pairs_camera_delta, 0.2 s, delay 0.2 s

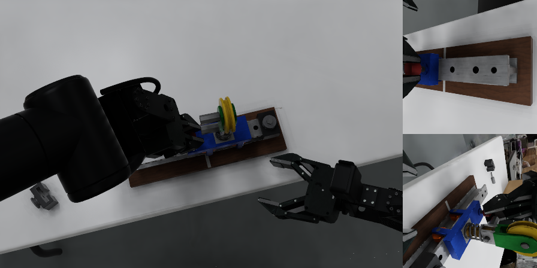R 120 84 788, -86 -16 49, 32 -91 26, 68. L -17 3 751, 48 14 87, -24 -93 28, 18. Camera 825, 0 -28 -96

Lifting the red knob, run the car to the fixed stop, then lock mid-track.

R: position x=+0 y=+0 z=+0 rotation rx=+0.0 ry=+0.1 rz=+0.0 grip=+1 | L: position x=+16 y=-3 z=+1 rotation rx=+0.3 ry=+0.5 rz=+0.2 grip=-18
